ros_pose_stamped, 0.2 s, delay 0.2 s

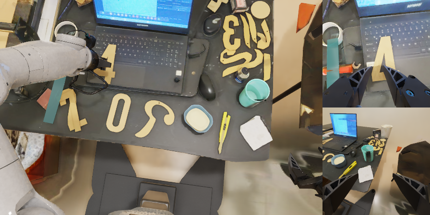R 256 -429 179, 76 27 -58, 34 -94 1, 89. L 504 276 67, 31 -3 -95, -8 -100 0, 38. Camera 157 -7 998, 22 3 -97, 14 -99 0
right_pose: {position: {x: 0.2558, y: -0.4289, z: 0.1795}, orientation: {x: -0.876, y: -0.155, z: -0.450, w: 0.076}}
right_gripper: {position: 0.0892}
left_pose: {position: {x: 0.5036, y: 0.2760, z: 0.0665}, orientation: {x: 0.987, y: -0.042, z: 0.156, w: 0.006}}
left_gripper: {position: 0.0383}

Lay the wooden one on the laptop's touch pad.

left_pose: {position: {x: 0.3866, y: 0.3378, z: 0.0454}, orientation: {x: 0.980, y: 0.125, z: 0.154, w: -0.019}}
left_gripper: {position: 0.0372}
